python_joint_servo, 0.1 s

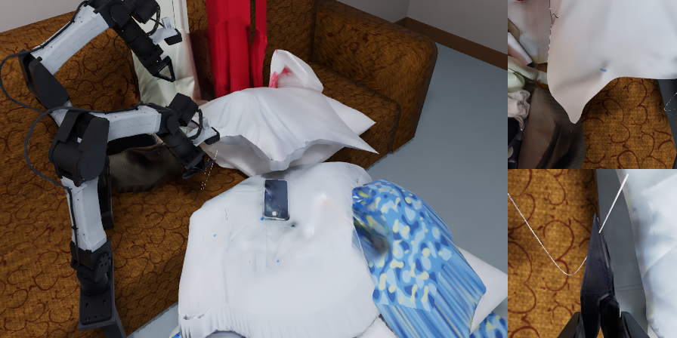R joints 45 99 73 -40 10 19, 306 93 259, 40 17 -90, 40 -92 1, 19. L joints 28 77 99 -83 7 11, 256 293 465, 48 13 -87, 27 -96 1, 98. Camera 219 -908 1144, 18 72 -67, 97 -24 0
right.servo_j([0.793, 1.727, 1.280, -0.701, 0.170, 0.337])
right.gripper.move(0.019)
left.servo_j([0.497, 1.341, 1.731, -1.452, 0.116, 0.196])
left.gripper.move(0.098)

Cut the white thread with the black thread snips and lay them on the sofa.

right.servo_j([0.796, 1.716, 1.271, -0.702, 0.172, 0.341])
right.gripper.move(0.017)
